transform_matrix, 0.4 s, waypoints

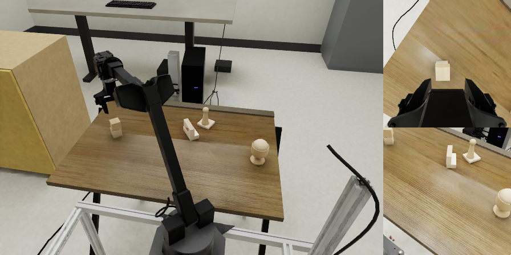R 340 287 110, 6 4 -100, 63 -78 1, 47. Camera -283 -53 562, 77 13 -62, 17 -99 0
matrix: 0.774 0.631 0.060 0.340 0.629 -0.776 0.040 0.287 0.072 0.007 -0.997 0.110; gripper: 0.047

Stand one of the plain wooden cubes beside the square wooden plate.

matrix: 0.779 0.627 0.002 0.332 0.627 -0.779 -0.005 0.293 -0.001 0.005 -1.000 0.048
